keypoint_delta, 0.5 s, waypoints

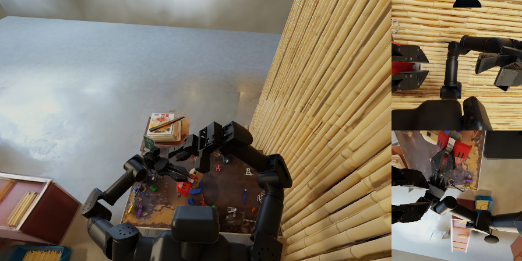R -84 718 468, -62 77 12, -78 -63 0, 30. L -30 848 436, 87 -15 -47, -48 -5 -88, 17. Camera 1261, 2 75 66, 100 -2 0

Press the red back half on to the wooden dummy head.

R499522456528509527516523489 L500498477499524498485516466
